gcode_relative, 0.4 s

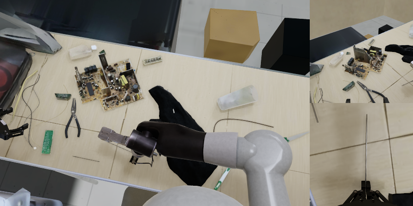R 279 172 9, 3 15 -99, 98 -18 0, 1. L 264 538 251, 73 -39 -55, -49 -87 -4, 69. Camera 116 61 1036, 35 8 -93, 22 -98 0

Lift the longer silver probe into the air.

T1 G91 G1 X-1.7 Y3.8 Z29.5 A3.8 B4.2 C-1.1 S0.0
